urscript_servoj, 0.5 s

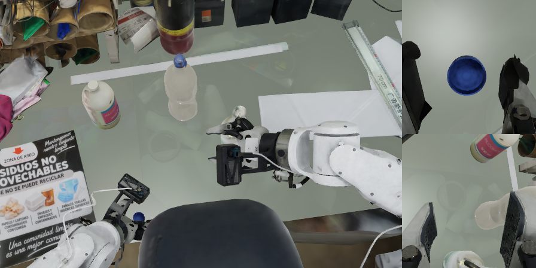R joints -11 -24 23 -123 -35 -30 27, 412 -63 324, 37 80 -47, 85 -9 51, 50. L joints 63 -42 -34 -114 46 13 -47, 369 123 18, 44 -37 -82, -65 -76 -1, 55. Camera 60 10 1230, 38 -6 -92, -14 -99 0
servoj([-0.2004, -0.4111, 0.3986, -2.1399, -0.6103, -0.5261, 0.4738]) # right
rq_move(148) # right
servoj([1.1023, -0.7261, -0.6018, -1.9941, 0.8063, 0.2244, -0.8234]) # left
rq_move(139) # left

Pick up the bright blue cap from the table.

servoj([-0.4039, -0.4522, 0.3424, -2.0042, -0.9083, -0.4640, -0.0167]) # right
rq_move(149) # right
servoj([1.1081, -0.7329, -0.5969, -1.9924, 0.8148, 0.2356, -0.8178]) # left
rq_move(228) # left
